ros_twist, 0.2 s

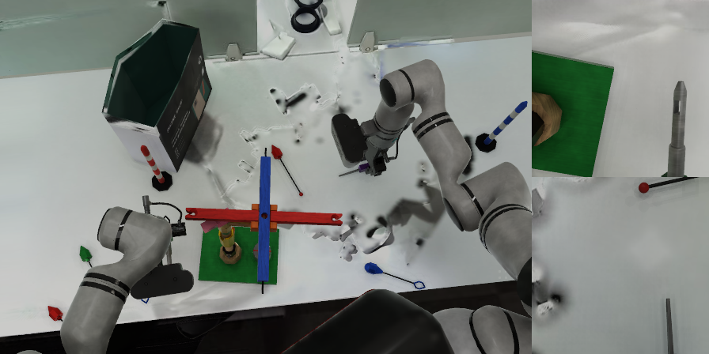R 338 -369 28, 0 0 -100, 95 -30 0, 27. L 437 71 75, 24 -10 -97, 44 90 1, 20. Camera 124 49 1017, 30 -20 -93, -57 -82 0

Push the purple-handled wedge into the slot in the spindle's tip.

right_twist: {linear: {x: -0.001, y: 0.003, z: -0.030}, angular: {x: 0.00, y: 0.00, z: 0.00}}
right_gripper: {position: 0.027}
left_twist: {linear: {x: 0.000, y: 0.000, z: 0.000}, angular: {x: 0.00, y: 0.00, z: 0.00}}
left_gripper: {position: 0.000}
